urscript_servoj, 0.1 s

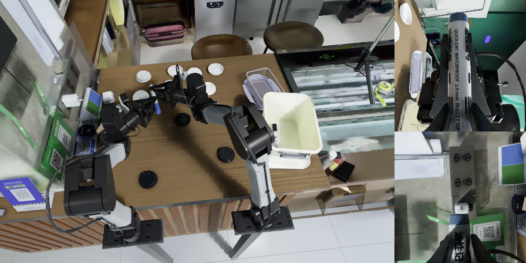R joints 27 117 77 39 -40 90, 460 121 231, 39 92 -2, -3 -1 -100, 16. L joints 2 86 38 47 46 -90, 403 120 233, 71 -70 -2, 2 0 100, 17. Camera -189 -4 902, 55 -3 -83, -9 -100 -3
servoj([0.4643, 2.0486, 1.3394, 0.6800, -0.7050, 1.5691]) # right
rq_move(213) # right
servoj([0.0264, 1.4994, 0.6559, 0.8238, 0.8034, -1.5763]) # left
rq_move(211) # left

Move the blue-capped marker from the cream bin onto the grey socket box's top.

servoj([0.4637, 2.0531, 1.3462, 0.6778, -0.7149, 1.5688]) # right
rq_move(155) # right
servoj([0.0278, 1.4934, 0.6497, 0.8128, 0.8007, -1.5688]) # left
rq_move(240) # left
